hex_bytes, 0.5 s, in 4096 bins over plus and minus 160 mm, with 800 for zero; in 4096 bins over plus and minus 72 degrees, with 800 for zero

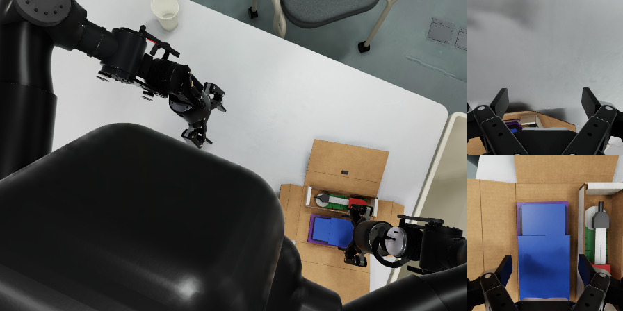R 285 981 -39, -21 98 4, 18 0 98, 80. L -44 905 224, 36 92 -15, 39 0 92, 87. Camera 1047, 0 99 16, 100 0 0

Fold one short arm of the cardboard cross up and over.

6288737698037AA8043FF800800800800800800000
